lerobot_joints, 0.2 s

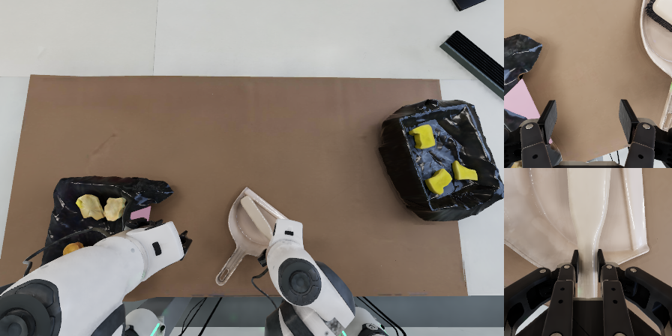R joints 22 -5 21 -141 3 135 7, 331 -83 61, -3 -1 -100, 59 -81 -1, 23. L joints -4 -29 -25 -138 -12 119 6, 396 197 212, 10 -4 -99, -41 -91 -1, 66. Camera 474 6 761, 14 -2 -99, 0 -100 2
{"right_j1.pos": 21.6, "right_j2.pos": -5.0, "right_j3.pos": 20.9, "right_j4.pos": -141.1, "right_j5.pos": 2.8, "right_j6.pos": 135.1, "right_j7.pos": 6.9, "right_grip.pos": 27, "left_j1.pos": -4.5, "left_j2.pos": -28.5, "left_j3.pos": -24.8, "left_j4.pos": -137.6, "left_j5.pos": -12.3, "left_j6.pos": 118.9, "left_j7.pos": 6.4, "left_grip.pos": 76}

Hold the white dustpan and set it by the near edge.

{"right_j1.pos": 21.4, "right_j2.pos": -3.5, "right_j3.pos": 21.2, "right_j4.pos": -140.8, "right_j5.pos": 0.8, "right_j6.pos": 136.0, "right_j7.pos": 8.4, "right_grip.pos": 0, "left_j1.pos": -4.5, "left_j2.pos": -28.5, "left_j3.pos": -24.8, "left_j4.pos": -137.6, "left_j5.pos": -12.3, "left_j6.pos": 118.9, "left_j7.pos": 6.4, "left_grip.pos": 75}
